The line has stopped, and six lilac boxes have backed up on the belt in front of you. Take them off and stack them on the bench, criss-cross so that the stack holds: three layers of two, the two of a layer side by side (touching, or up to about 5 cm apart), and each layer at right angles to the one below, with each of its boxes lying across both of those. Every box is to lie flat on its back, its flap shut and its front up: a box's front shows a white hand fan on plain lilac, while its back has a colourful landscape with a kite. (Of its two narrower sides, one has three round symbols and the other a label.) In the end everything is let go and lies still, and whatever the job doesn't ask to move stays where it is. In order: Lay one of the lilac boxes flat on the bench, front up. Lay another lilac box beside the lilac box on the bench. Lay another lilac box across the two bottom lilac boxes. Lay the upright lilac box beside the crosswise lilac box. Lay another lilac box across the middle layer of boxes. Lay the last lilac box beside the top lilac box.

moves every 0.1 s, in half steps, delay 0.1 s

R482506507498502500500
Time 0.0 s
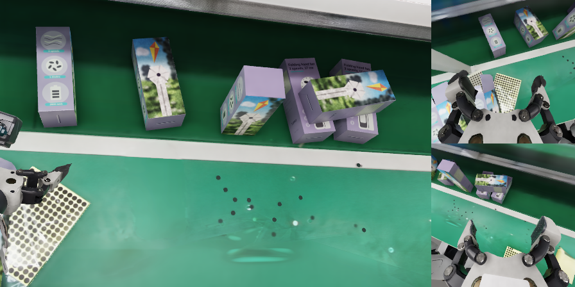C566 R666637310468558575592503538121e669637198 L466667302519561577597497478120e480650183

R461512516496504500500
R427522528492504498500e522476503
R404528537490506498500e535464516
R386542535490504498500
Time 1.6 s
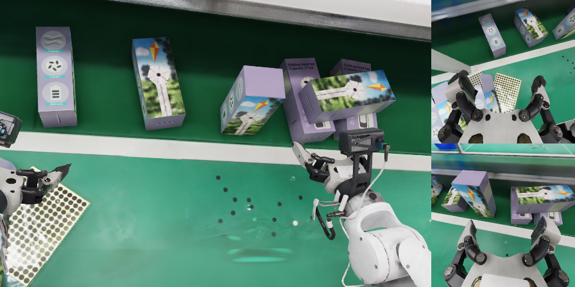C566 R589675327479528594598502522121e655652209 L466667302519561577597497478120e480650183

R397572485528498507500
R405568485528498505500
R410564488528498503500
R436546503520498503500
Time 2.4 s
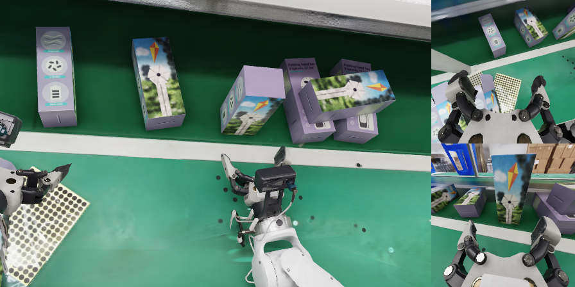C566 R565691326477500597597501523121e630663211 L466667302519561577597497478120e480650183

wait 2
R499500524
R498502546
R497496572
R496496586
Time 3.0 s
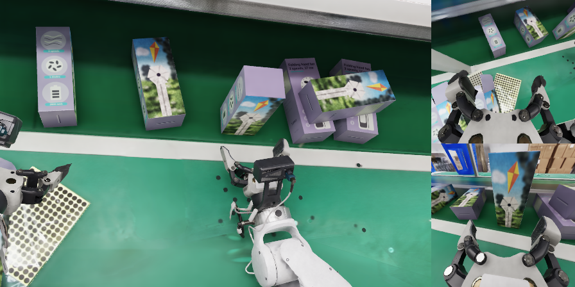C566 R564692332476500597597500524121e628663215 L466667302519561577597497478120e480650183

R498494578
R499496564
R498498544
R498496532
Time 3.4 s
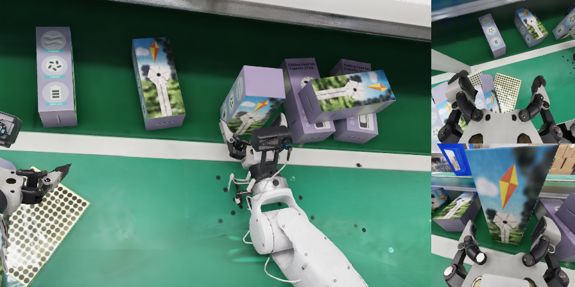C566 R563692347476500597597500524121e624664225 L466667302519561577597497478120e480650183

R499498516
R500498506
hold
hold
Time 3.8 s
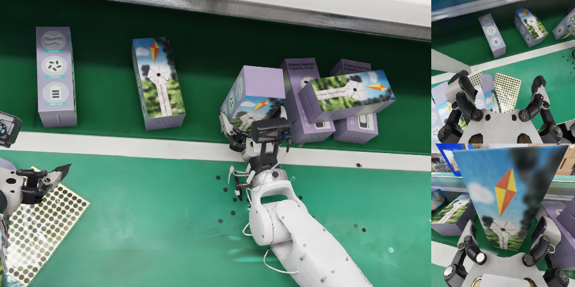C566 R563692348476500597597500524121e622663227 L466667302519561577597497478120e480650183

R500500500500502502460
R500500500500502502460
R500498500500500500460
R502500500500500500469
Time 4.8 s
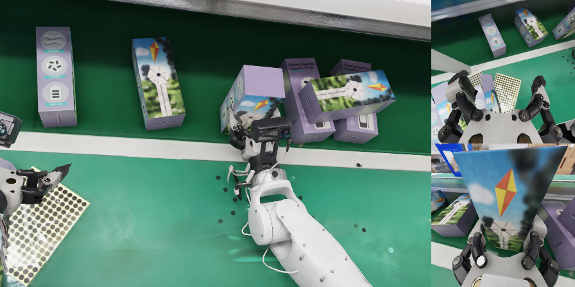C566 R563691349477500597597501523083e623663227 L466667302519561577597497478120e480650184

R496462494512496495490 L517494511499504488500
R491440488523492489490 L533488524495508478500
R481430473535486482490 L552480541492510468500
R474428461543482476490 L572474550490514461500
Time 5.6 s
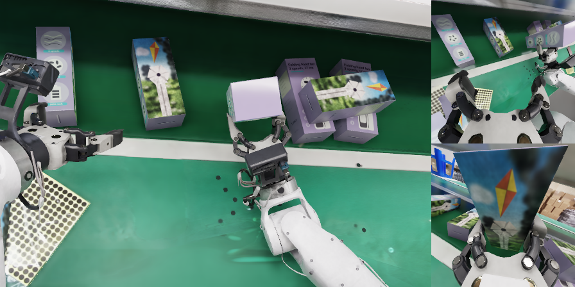C566 R556668336454464581587462532083e633662228 L493659316552560561585455472120e468653207

R478440455551484478490 L621464532473512483500
R482444457551484478490 L621458528471510485500e477484613
R480450457551484478490 L617450520471510489500e472470617
R480454459553484481490 L610452511468510494500
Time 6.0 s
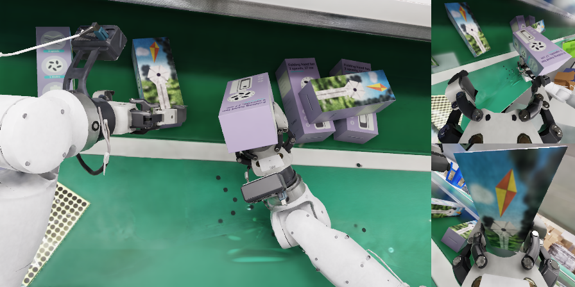C566 R552657326438447558575438523083e636660233 L517652321563565543577439480120e464649229

R478460459553484483490 L606450505466510496500
R478464461553484483490 L602450501468510498500e472430617
R482470467547486484490 L582470500474508501500
R485474473541488488490 L572488503478506501500
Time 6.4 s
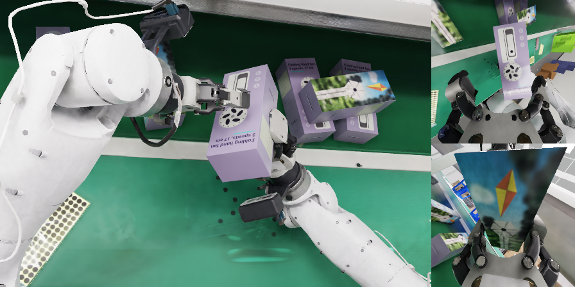C566 R548650317426439528565424505083e637658239 L537643321566571523574434491120e462641248

R491484486524492491490 L560510501486504497500
R494490494512496495490 L542526502
R498494496506500498490 L526530501e492492504
R498494498e490504496 L520524499e482484505
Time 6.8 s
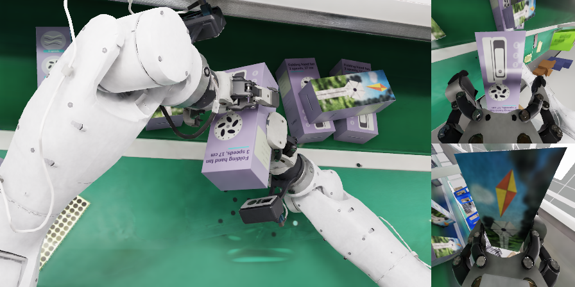C566 R546649315422440518561421498083e637657243 L547646321569571518572431493120e464639255

R498494500e490506496 L504514502
R500494500 L502506500
R500496500
R498496498
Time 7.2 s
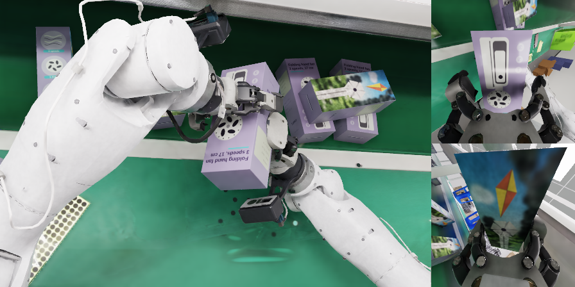C566 R546648315422440518561421498083e637658242 L548648321568571518573432493120e463637255

hold
hold
hold
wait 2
L500500500498500500460
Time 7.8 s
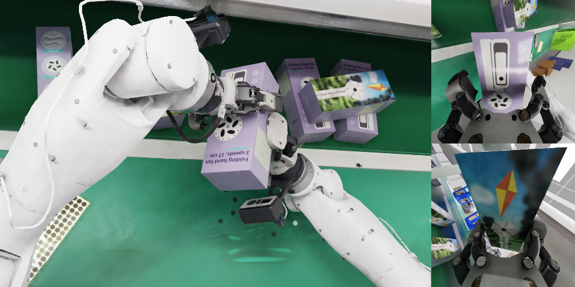C566 R546648315423439518561421498083e637658242 L548648321568572518573432494120e463637255

L500500500498500500460
L500500500500500500460
L500500500500500500468e488488503
L500500500500500500473e488488503
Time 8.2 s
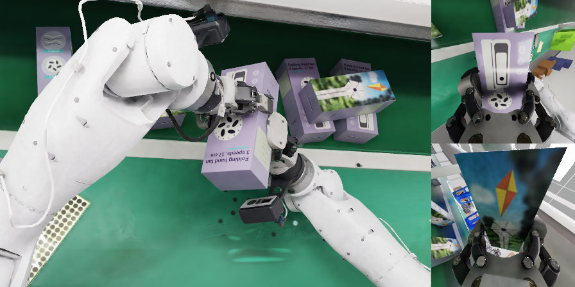C566 R546648315422439518561421498083e637658242 L548648321568571518573432494086e462637256

L500500500500500500473
L502500500500500500473
hold
R500500500500498500538
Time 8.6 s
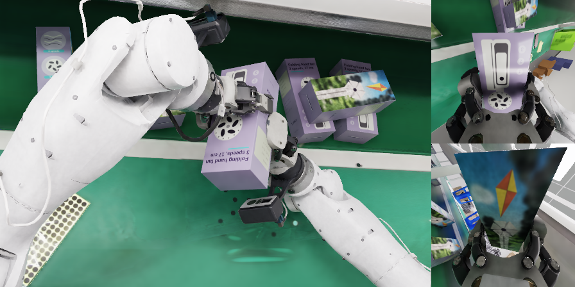C566 R546648315423439518561421498083e637658242 L548648321568572518573432494086e461636256

R500500500500498500538
R500502502500500500530
R502504502500500500511 Le478478505
R516520497498502498500 Le474474507
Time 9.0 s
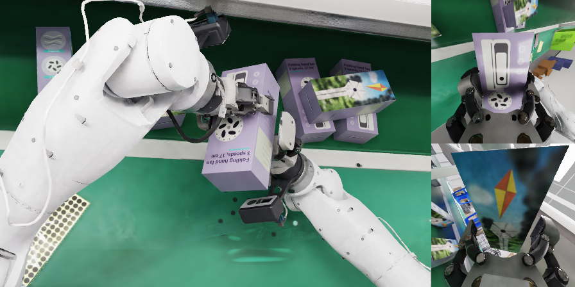C566 R546648315423439517562421498119e637658241 L549648321568571517573431494086e461635256

R530534493 L494502502
R548550498489508485500
R558554509479516475500
R561540519474520467500e585478444 Le482480505
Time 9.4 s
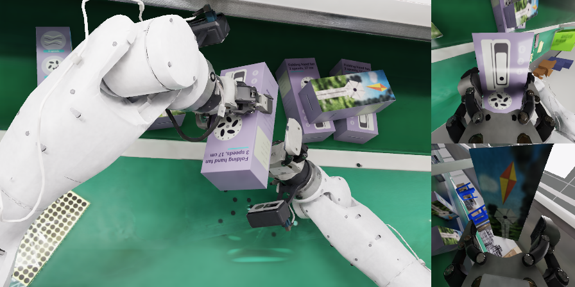C566 R554656316419448527554416500119e644656237 L548648321567572518573432494086e458633257

R557526527470522462500e585468448 Le480478505
R559512531472524463500 L499518488506506506490
R557512531472524463500 L507532470512510509490
R557514529472524463500 L513560447517518515490
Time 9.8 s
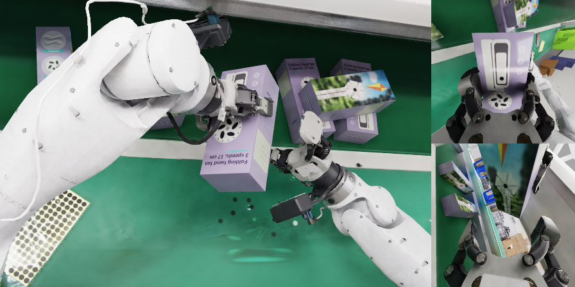C566 R566661324416481551530406514119e661648229 L548651319566573519575435489086e456632255

R559514527472524461500 L515578431521524521490
R563516527470522458500 L518590417521526525490
R565514527472522461500 L518592413521528525490
R569512527474522461500 L520594409517528527490
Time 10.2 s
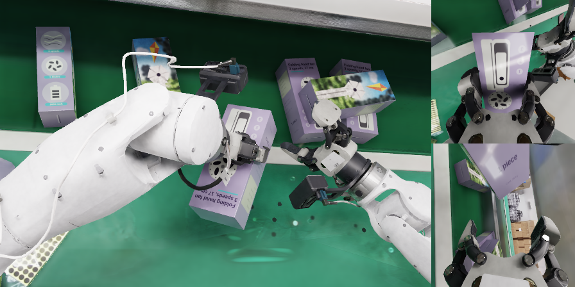C566 R579666330427518565506406533119e672638227 L551667306555580522581454465086e454633252

R569512525474522461500 L521596407515528529490
R569508529474522459500 L526592409513528529490
R567508529474522459500 L532588411513528531490e537522514
R567504531476522461500 L538576422509524530490e555524525
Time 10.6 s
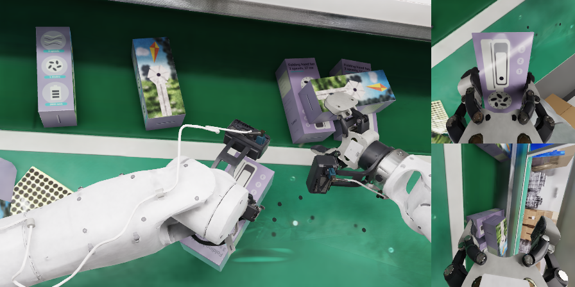C566 R594671335450553568485417554119e674634231 L555685291540588525581479445086e457635252

R563504531476522461500 L542570426505522530490
R560502533478522461500 L531562447505520526490
R558500535478522463500 L522556459505516520490
R557504531476522463500e484474585 L507550478503510512490
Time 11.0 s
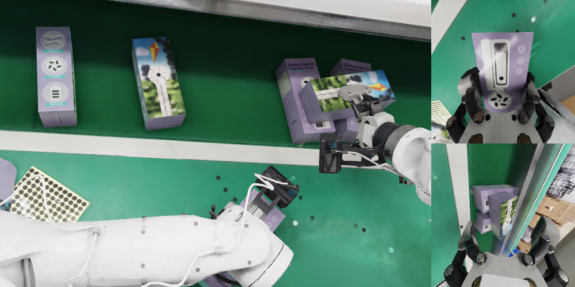C566 R608674340481577561473436572119e670634242 L563697280526593525576496435086e468639257

R557504531476520463500e499436598 L501546488500506506490
R568504533476520457500 L494536498
R568502535476522457500 L494526492e499512484
R554504533478520463500 L496516494e499510486
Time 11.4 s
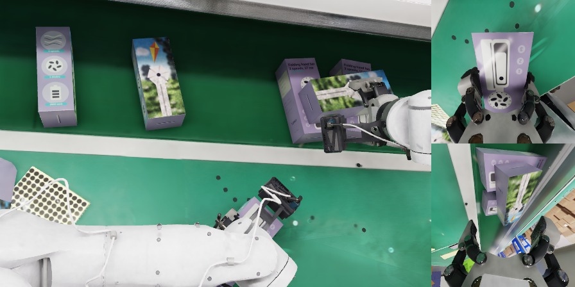C566 R621676345514588545471460587119e666626259 L563702279524594525575499433086e471640257

R549504530480518465500 L496510492
R529510525483512475500e471422571 L496506496
R521506529491508480500 L496506496
R509504518496504492500 L496508496
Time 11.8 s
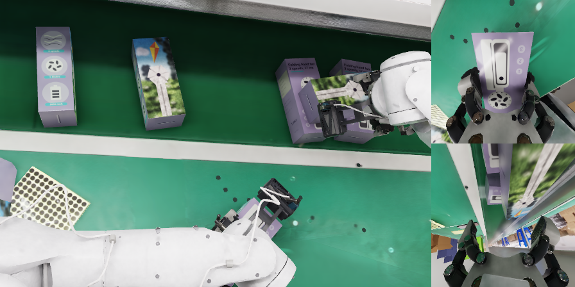C566 R628678350534588532473476593119e660616272 L563703279524594525575498434086e471641256

R500502506 L496508494
L494506496
L496504498
hold
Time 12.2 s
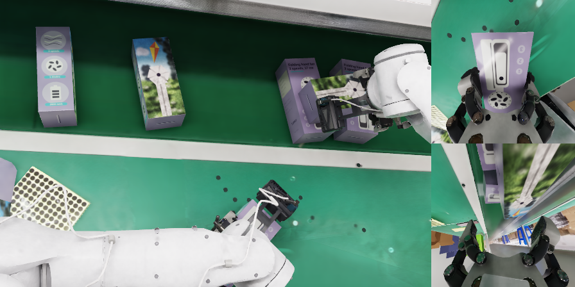C566 R627679351535588532473477594119e658614274 L563704278524594524574498433086e470641256

hold
hold
hold
R500512510 L498500500500500500536
R501522522 L498500500500500500536
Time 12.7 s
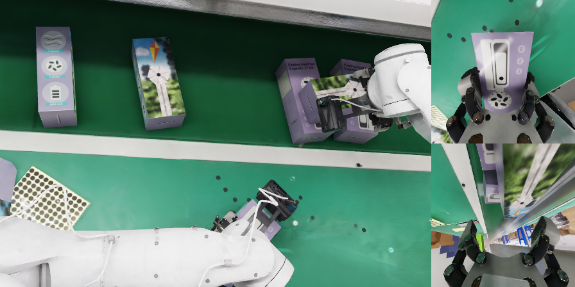C566 R628679352535588532473477594119e657615275 L563704278524594524574498433091e470641256

R500538534 L500500500500500500529
R500548540e465494526 L502500500500500500510
R500542534e469484527
R506526532
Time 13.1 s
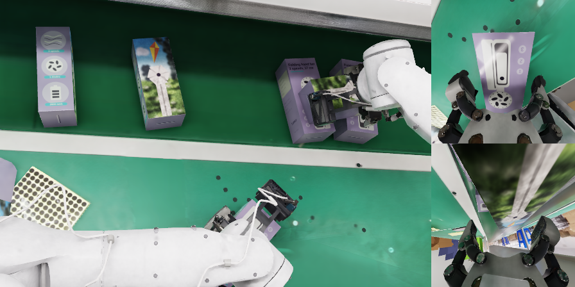C566 R627688358534589531473478594119e652615278 L563704279524594524574498433120e470641256

R503516526
R501516516
R502510506e492484510
R500506500e498482508
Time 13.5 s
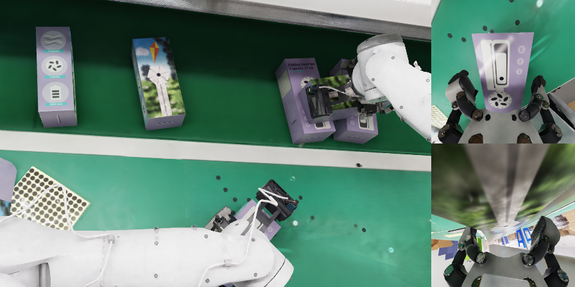C566 R627691362534589531474477594119e649614280 L563704279524594524574498433120e470641256

R502498502
hold
hold
hold
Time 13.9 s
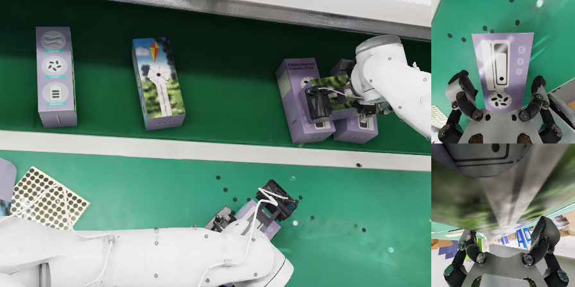C566 R628690362535588531473477594119e648612281 L563704279524594524574498433120e470641256

R498500500500500500460
R500500500500500500460
R500500500500500500460
R500500500500500500469e500474508
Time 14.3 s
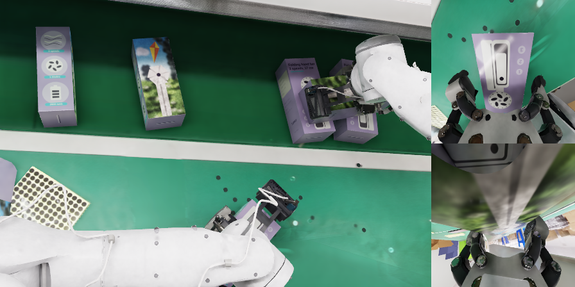C566 R628690363535588532474477594085e648611281 L563704279524594524574498433120e470641256

R502498500500500500474e498470510
R502496500500500498475
R502498500500500500475
hold
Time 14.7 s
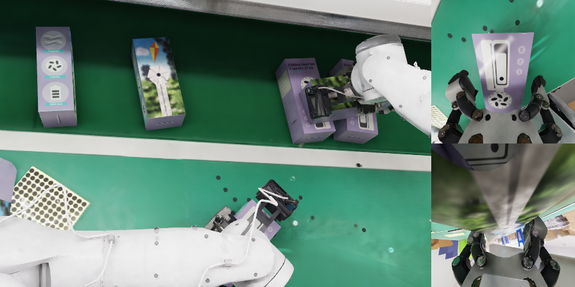C566 R628690362535588532473477594084e648608282 L563704279524594524574498433120e470641256

R500492500e500468508 L496482496
R500484500e500460510 L494466494502502498500
R490466490504500510490 L496444508507508482500e457494478
R481450481507498520490 L493434520511512471500e430492457
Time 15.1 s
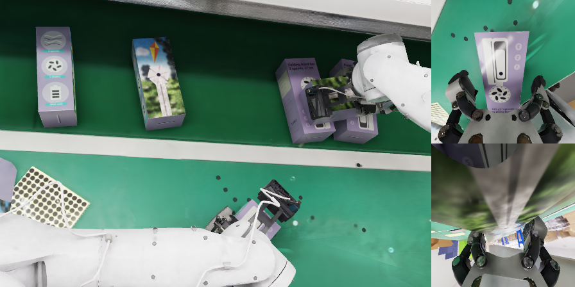C566 R626688361532589532474476594084e652605281 L563697279529592525572496431120e466639254

R460452454510498533490 L490438534512514461500
R439462431514498541490 L494444542512520453500
R426470420508496548490 L488444549516518453500
R424472424501496552490 L486440547518516455500
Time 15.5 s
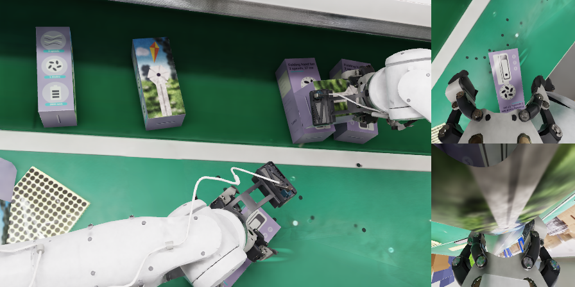C566 R615679350506592539480462590084e664602272 L562685287561574528558482420120e451635245

R427472432497498554490 L488436541522518455500
R427472434493498556490 L488436541524516457500
R429472438489498556490 L486440537526516459500e474484467
R431474441489498556490 L486440535526516457500e485494473
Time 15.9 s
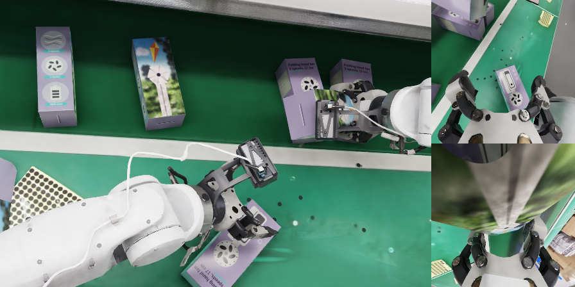C566 R599672337469588536492460591084e674602262 L562670294586544527538482409120e442630238

R431476441487498557490 L482448535526514457500
R431478437485498557490 L482454535530514459500
R431480437483500555490e518520463 L483462529530514461500
R431482437481498555490e514524467 L485464527530514459500
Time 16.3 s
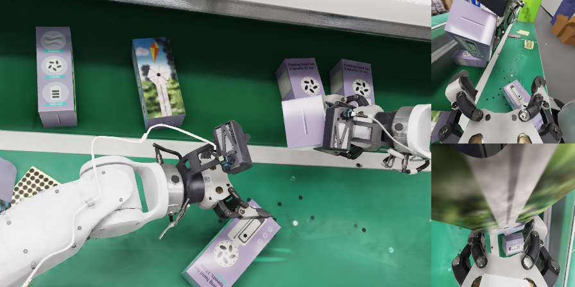C566 R585666326436572528504467594084e679604254 L560659300597508522522493403120e442631236

R431484435479498557490 L487468525530514461500
R435486435479498555490 L489470525528512463500
R445490443482498547490 L501470524524510467500
R452494452482498541490 L513476521519510473500
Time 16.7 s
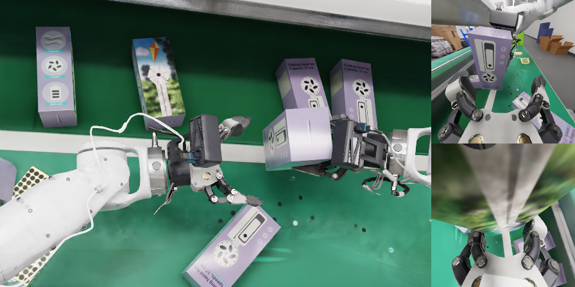C566 R572662314413546519511480597084e680609249 L558652305597478511513509401120e450636240

R469496470487500527490 L531482514511506485500
R481500483491502516490 L544490510504504492500
R490498494496502508490 L536492504e530518507
R494500496496502504490 L526494503e520514501
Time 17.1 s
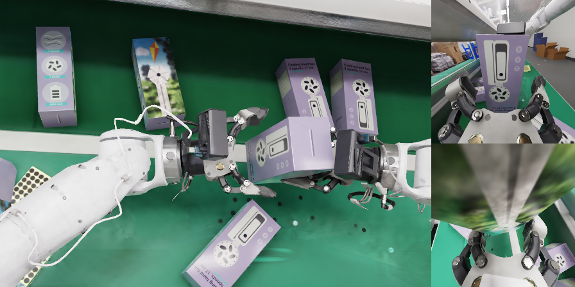C566 R568662310408536516512486598084e680611249 L564649307595470506510514401120e457640245

R496500500 L512498503
R494498498
R494498498
R496498498
